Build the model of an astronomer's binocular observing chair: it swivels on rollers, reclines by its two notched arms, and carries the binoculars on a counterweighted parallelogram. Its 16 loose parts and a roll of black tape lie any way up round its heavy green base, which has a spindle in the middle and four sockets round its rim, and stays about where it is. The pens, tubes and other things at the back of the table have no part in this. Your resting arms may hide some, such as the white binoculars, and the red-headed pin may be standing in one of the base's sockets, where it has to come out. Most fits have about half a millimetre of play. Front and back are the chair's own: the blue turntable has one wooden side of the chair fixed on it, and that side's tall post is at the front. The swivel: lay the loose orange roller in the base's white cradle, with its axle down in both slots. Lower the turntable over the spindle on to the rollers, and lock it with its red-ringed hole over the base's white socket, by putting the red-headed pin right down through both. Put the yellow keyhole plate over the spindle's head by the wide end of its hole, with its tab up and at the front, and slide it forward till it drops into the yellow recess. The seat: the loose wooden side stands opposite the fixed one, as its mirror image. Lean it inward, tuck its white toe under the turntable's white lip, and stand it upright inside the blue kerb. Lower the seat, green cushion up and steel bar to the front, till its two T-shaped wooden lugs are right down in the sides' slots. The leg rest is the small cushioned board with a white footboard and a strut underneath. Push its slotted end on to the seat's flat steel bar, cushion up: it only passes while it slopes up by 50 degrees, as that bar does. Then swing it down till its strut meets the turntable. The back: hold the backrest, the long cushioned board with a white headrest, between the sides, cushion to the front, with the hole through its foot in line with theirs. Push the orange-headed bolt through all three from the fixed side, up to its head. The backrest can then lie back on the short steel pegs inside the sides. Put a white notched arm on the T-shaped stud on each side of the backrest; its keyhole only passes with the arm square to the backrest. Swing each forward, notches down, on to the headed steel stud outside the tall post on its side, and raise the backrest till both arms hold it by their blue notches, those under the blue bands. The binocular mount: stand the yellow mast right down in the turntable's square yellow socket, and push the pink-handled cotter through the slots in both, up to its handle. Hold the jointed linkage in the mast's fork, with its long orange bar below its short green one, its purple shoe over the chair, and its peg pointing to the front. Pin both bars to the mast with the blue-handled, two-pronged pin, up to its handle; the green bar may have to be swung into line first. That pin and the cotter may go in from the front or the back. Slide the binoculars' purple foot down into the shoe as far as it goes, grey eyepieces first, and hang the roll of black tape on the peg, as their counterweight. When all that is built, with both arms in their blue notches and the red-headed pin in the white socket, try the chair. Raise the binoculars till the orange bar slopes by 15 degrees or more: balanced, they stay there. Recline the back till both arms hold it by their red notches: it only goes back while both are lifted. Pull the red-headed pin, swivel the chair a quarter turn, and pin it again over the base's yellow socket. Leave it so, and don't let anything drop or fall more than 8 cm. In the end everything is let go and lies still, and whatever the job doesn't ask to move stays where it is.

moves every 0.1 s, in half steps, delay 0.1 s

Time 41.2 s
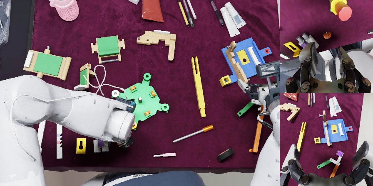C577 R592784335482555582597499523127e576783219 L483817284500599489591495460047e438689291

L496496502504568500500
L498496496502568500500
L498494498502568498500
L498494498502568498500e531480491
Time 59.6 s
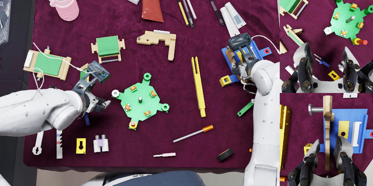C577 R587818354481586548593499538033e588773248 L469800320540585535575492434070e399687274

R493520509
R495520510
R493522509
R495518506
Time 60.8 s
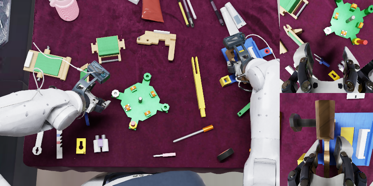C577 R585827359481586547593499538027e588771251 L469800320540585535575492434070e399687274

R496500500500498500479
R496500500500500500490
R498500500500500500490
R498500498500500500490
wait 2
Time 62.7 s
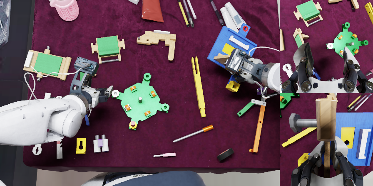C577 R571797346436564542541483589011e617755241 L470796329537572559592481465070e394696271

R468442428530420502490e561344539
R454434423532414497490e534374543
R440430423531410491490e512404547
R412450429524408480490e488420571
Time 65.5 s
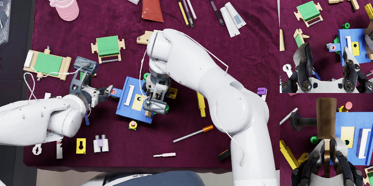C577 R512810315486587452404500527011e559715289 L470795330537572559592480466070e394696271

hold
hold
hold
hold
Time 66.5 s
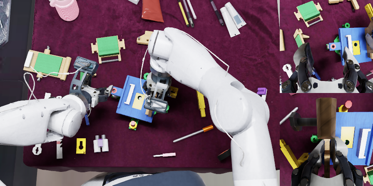C577 R512810316485586452404499528011e559715289 L470795330537572559592480466070e394696271

R502506500e490490499
R502508500e488490499
R506508502
R506508504
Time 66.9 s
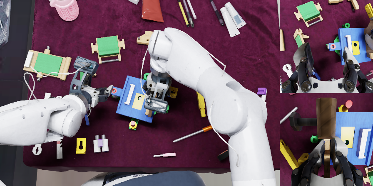C577 R513810315485586452404499528011e557714289 L470795330537572559592480466070e394696271

R500508500
R500512498
R500516498
R500512500
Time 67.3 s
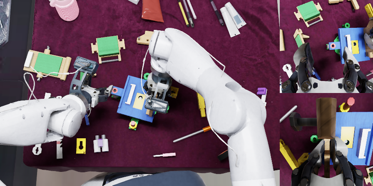C577 R513812316485587452404499528011e557715289 L470795330537572559592480466070e394696271

R500512500
R500512498e490500499
R502512498e490498499
R502512500
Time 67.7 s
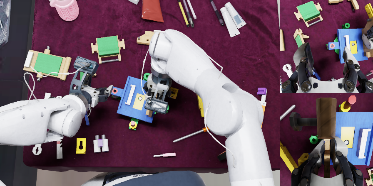C577 R513814316485586452404499528011e556717289 L470795330537572559592480466070e394696271

R502512500
R502510500
R502510500
R500514500
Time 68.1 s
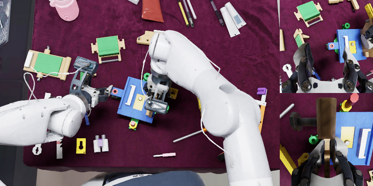C577 R513816316485586452404499528011e554718288 L470795330537572559592480466070e394696271

R502512500
R502512500
R502514500
R502512498
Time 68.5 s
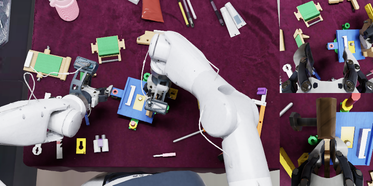C577 R513817316485586452404499528011e554720288 L470795330537572559592480466070e394696271

R502510498
hold
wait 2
R500502500502500500514
R500502500502500500512
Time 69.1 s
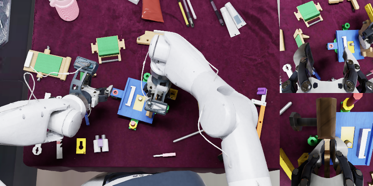C577 R513819316485587452404499528011e554721288 L470795330537572559592480466070e394696271

R502500498500500500510
hold
hold
hold
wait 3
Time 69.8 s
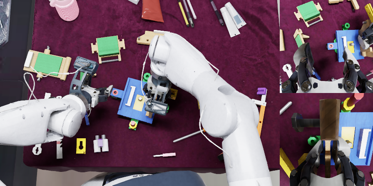C577 R513819316485587453404499527022e554720288 L470795330537572559592480466070e394696271

hold
R499472508 L512506473502516504469
R499444518 L526514446503532508469
R504426522497510516500 L539524411503548514479
R507424517494518531500 L546524398505556518495
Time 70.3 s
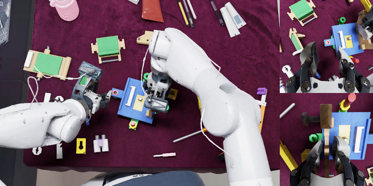C577 R512810318480585452405495530022e559716288 L475797321545572553584487447040e396694272

R519442509492528547540 L551530384503562518500
R514460499489534557540 L553532381505566518500
R521476490487536559536 L553542409503554516500
R517482487487536559516 L551550438501538512500
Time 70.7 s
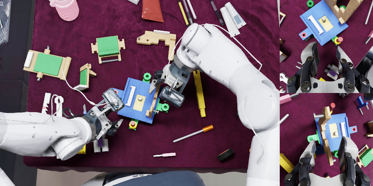C577 R515801319446571455418468549058e577713288 L484803302555575537559497419039e402692277

R517484485487536559506 L532534471500520506500
R519486486487536559500 L511512489500506502500
R519488486486532555500
R517492487488528549500e555572455
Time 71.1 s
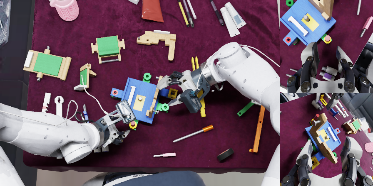C577 R518796318412537469453445569069e596722281 L489808297556577531549499413039e408695282

R507498491494516527500e530546472 L502500498
R502502496497506508500 L502500498
R496498498 L502500498
L502500498
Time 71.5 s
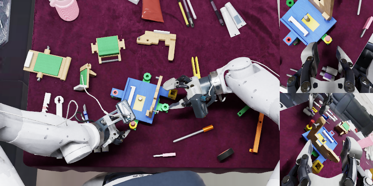C577 R520796317405521477469442575069e602729277 L489808297556577531549500413039e409695282

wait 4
L510514505
L517528511
L513522511
L511518509
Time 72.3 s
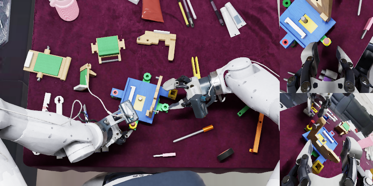C577 R520796316405520477469442575069e602729277 L491811297556577530548499412039e411697284

L511518511
L511518511
L509514509
L508510505
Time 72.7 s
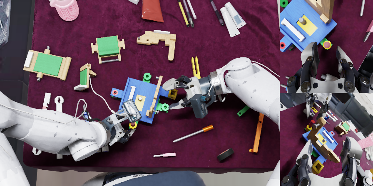C577 R520796316405520477469442575069e602729277 L494814299556577530548500412039e413701285

L506510505
L507510507
L507510507
L505508508
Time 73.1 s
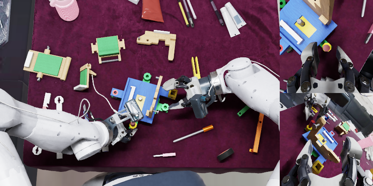C577 R520796316405520477469442575069e602729277 L495816299556577530548500412039e415703286

L504506506
L502504506500500500461
L500502504500500500461
L498500504500500500474
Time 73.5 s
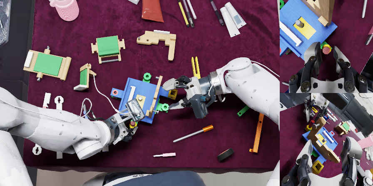C577 R520796316405520477469442575069e602729277 L496817300556577530548499412021e416704286

L498500502500500500486
L498500502500500500486
L498500502500500502486
hold
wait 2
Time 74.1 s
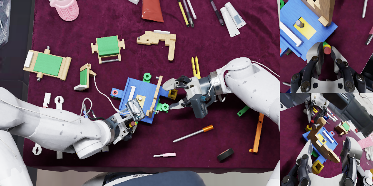C577 R520796316405520477469442575069e602729277 L496817300556578530548500412015e416703286

hold
L498496502
L498490502
L500482502
L500476502
L500468502
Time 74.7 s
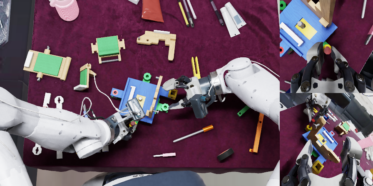C577 R520796316405520477469442575069e602729277 L496815300555578530548500412015e415701286

L500462500
L495452512502494498490
L490444525500488496490
L473446558500472496490
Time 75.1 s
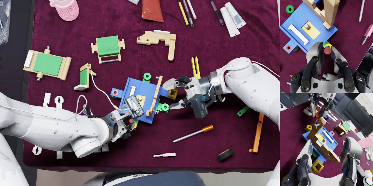C577 R520796316405520477469442575069e602729277 L494807301554578532550500414015e412696284

L458452582500458496490
L448476601500450496490
L445496611500448496490
L453528590500458498490
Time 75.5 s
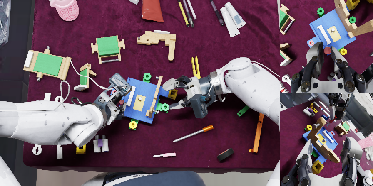C577 R520796316405520477469442575069e602729277 L485801318544577546574498433015e406694280

L467550565500468498490
L486540527498484498490
L498516506
L504500500
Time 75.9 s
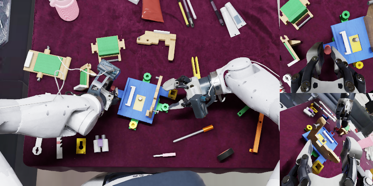C577 R520796316405520477469442575069e602729277 L479807329535577553585497448015e406700281

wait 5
L502500502
L500502502498500502490
L500504500
L500504500
L500504502
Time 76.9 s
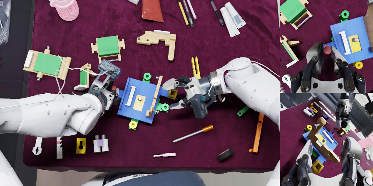C577 R520796316405520477469442575069e602729277 L479808329535578552585497448015e406701281

L500506500
L500508500
L500510500
L500514500
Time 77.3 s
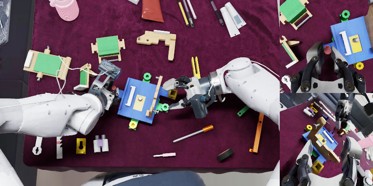C577 R520796316405520477469442575069e602729277 L479809329535578552585497448015e406702281

L500516498
L500512498
L500512500
L500514500
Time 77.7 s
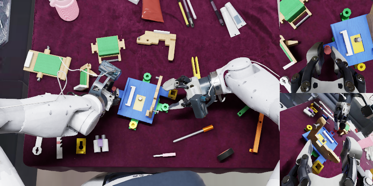C577 R520796316405520477469442575069e602729277 L479811329535578552585497448015e407703282

L500512498
L500512498
L500514500
L500514500
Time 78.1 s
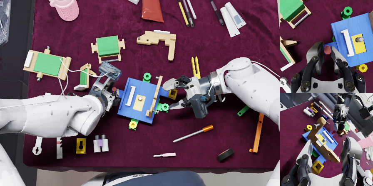C577 R520796316405520477469442575069e602729277 L479813329535578552585497448015e408705282

L500514500
L502514500
L502512500
L500506500
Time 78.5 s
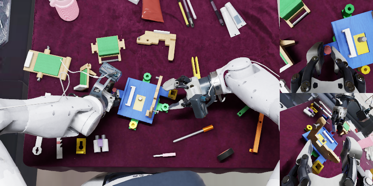C577 R520796316405520477469442575069e602729277 L479816329535578552585497448015e408706283

hold
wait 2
L500502498500500500514
L500502498500500500512
L500502498500500502510
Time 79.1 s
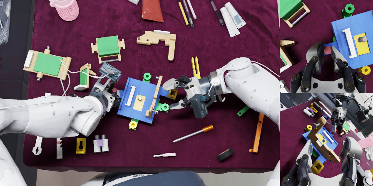C577 R520796316405520477469442575069e602729277 L479816329535578552585497448020e409707283

hold
hold
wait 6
R502500496493510507500 L491478487
R503502492485520513500 L482458471
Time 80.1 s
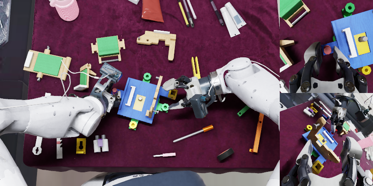C577 R519795316404518479472443577069e604730275 L479815328534578552585498448026e407705281

R507508485477530516500 L466450457494486495500
R507506483474536520500 L459454445485470491500
R507504481474536520500 L461470441479454488500
R507506481474534520500 L469482442475446484500
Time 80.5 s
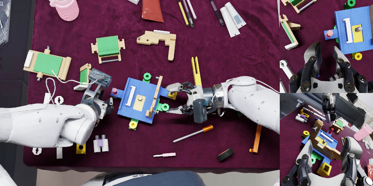C577 R520796315400505497495453588069e609734270 L472808320529581551592491462026e399702276

R503502488485520513500 L471496442473442484500
R501504492494506504500 L470500446473442484500
L472502446475442484500
L470504450475442484500
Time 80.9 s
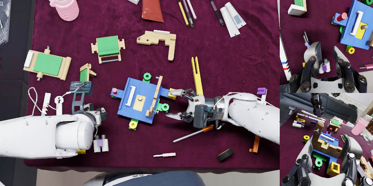C577 R521797312400498509509462592069e613736265 L465807309517588545597478505026e390707268

L474506448473442484500e480512472
L470506452473442484500e484500477
L468504454475442486500
L466506457475442488500
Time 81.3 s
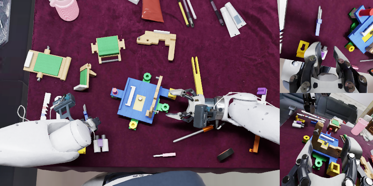C577 R521796312400498509509462592069e613736265 L459808298511594532583474550026e386710261

L470508454475442486500
L468508454475440486500
L466508453473440486500
L466510453473442486500
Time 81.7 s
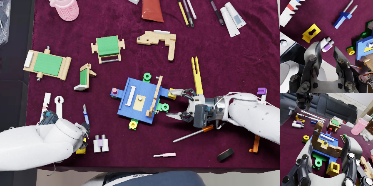C577 R521796313400498509509462592069e613736265 L453810288510598517551480583026e381710254

L466512455475442488500
L466514455473440488500
L473528464479452490500
L480542476485464493500
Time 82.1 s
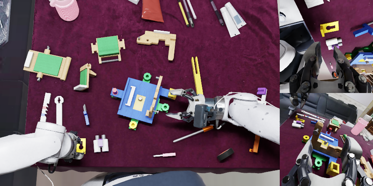C577 R521796313400498509509462592069e613736265 L448812279516599504513494599026e378709247

L486532481490482499500
L491516491496494500500
L496504498
L496504498
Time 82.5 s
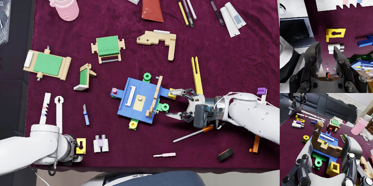C577 R521796313400498509509462592069e613736265 L447816277519598501501499600026e377710245

L494504498
L494504498
L496502498
hold
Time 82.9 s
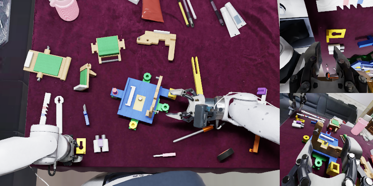C577 R521796313400498509509462592069e613736265 L446817276519598501501499600026e377710246

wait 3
L504518500500500502500
L508532501502498504500
L508526497
L506522498
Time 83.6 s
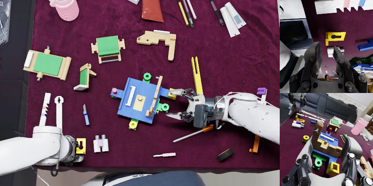C577 R521796313400498509509462592069e613736265 L447821276517599502499498600026e379712248

L506524500
L508524499
L506518498
L504512500
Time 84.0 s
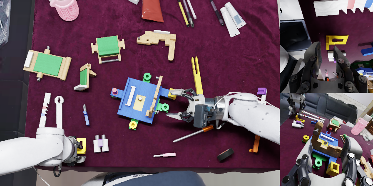C577 R521796313400498509509462592069e613736265 L448825277517599502499498600026e380714250

L504512500
L506514500
L506514500
L504510500
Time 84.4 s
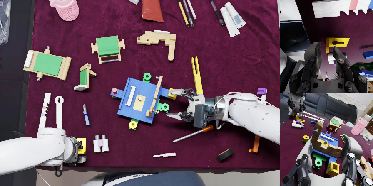C577 R521796313400498509509462592069e613736265 L448827277516599502499498600026e381716251

L504508500
L504504500500502500475
L504502500500502500475
L502500500500500500485
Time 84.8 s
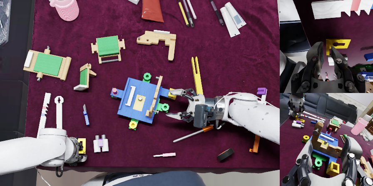C577 R521796313400498509509462592069e613736265 L448828276516599502500498600006e381717252

L502500500500500500495
L502500500500500500495
L502500500498500500495
hold
hold
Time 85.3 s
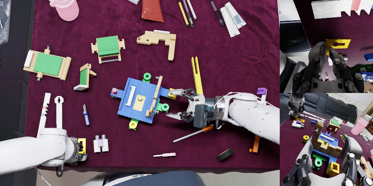C577 R521796313400498509509462592069e613736265 L448828277516599501499499600006e381717252

hold
hold
L504472502
L506444504
L535432533504506498495
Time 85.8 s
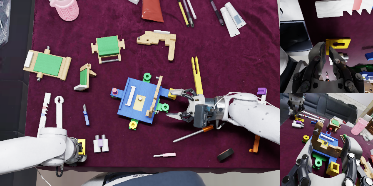C577 R521796313400498509509462592069e613736265 L448824276516599500499500600006e382716253

L563436555504510498495
L588444575504516498495
L595450583504516498495
L597458588504516498495
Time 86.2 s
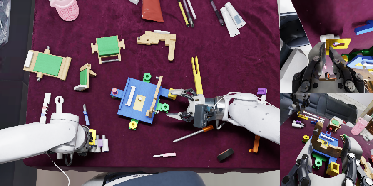C577 R521796313400498509509462592069e613736265 L460815285516599498507501600006e386715260

L597464588504516498495
L600472590504516498495
L600478590502516500495
L599486588502514500495
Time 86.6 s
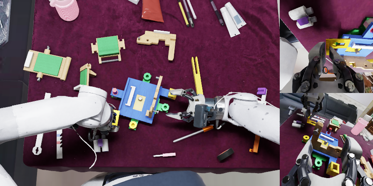C577 R521796313400498509509462592069e613736265 L479809300516599496518500598006e401716276

L599492588504514500495
L580514572502512498495
L563530555502508498495e583512529
L528526530e545506514
